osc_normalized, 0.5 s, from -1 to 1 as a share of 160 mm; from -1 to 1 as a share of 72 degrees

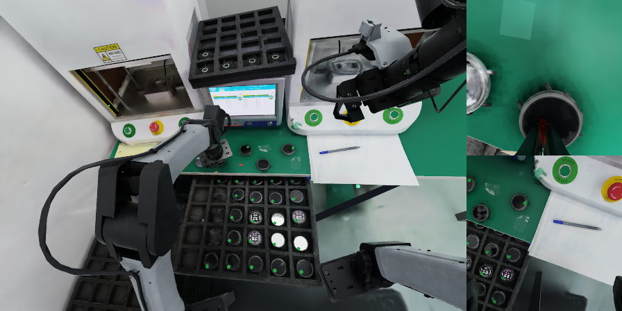R 273 -273 309, 42 2 -91, 2 -100 -1, 98. L 430 54 29, 25 4 -97, 9 -100 -2, 6. Camera 59 -1 607, 54 -1 -84, -25 -96 -15

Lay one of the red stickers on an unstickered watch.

[0.000, 0.000, 0.000, 0.000, 0.000, 0.000, -1.00, 0.003, 0.000, 0.002, 0.000, 0.000, 0.000, 0.98]
